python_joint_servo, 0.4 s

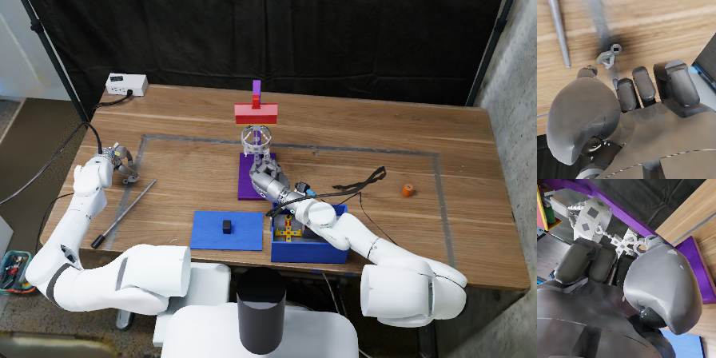R joints -34 -42 -60 -108 -153 1 0, 557 62 151, 97 9 -20, 7 -99 -10, 25, tips 11 -142 238, 15 -180 241, 17 -136 140, 37 -141 133, 51 -143 120. L joints 54 59 11 -85 25 11 -20, 564 508 43, 13 -17 -98, 82 57 1, 37, tips -39 140 238, -37 186 239, -8 145 143, 13 145 141, 30 153 122. Camera -339 -14 1292, 59 5 -81, 9 -100 1
right.servo_j([-0.594, -0.730, -1.040, -1.877, -2.667, 0.011, -0.002])
right.gripper.move(0.025)
right.move_thumb(0.011, -0.142, 0.238)
right.move_index(0.015, -0.180, 0.241)
right.move_middle(0.017, -0.136, 0.140)
right.move_ring(0.037, -0.141, 0.133)
right.move_little(0.051, -0.143, 0.120)
left.servo_j([0.936, 1.031, 0.198, -1.477, 0.431, 0.198, -0.347])
left.gripper.move(0.037)
left.move_thumb(-0.039, 0.140, 0.238)
left.move_index(-0.037, 0.186, 0.239)
left.move_middle(-0.008, 0.145, 0.143)
left.move_ring(0.013, 0.145, 0.141)
left.move_little(0.030, 0.153, 0.122)

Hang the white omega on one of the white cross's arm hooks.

right.servo_j([-0.596, -0.701, -1.053, -1.824, -2.713, -0.041, 0.008])
right.gripper.move(0.000)
left.gripper.move(0.040)
